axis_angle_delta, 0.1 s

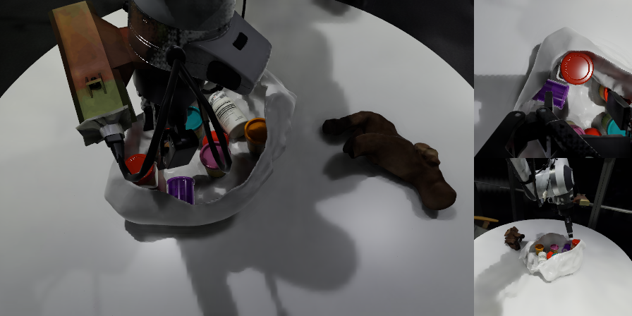R 778 -56 154, 12 -28 -95, -91 -42 0, 57. Camera 1008 52 563, -46 0 -89, -1 100 0

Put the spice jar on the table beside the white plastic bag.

position: -0.3 0.0 0.0; rotation: -0.75 0.62 0.22 0.3
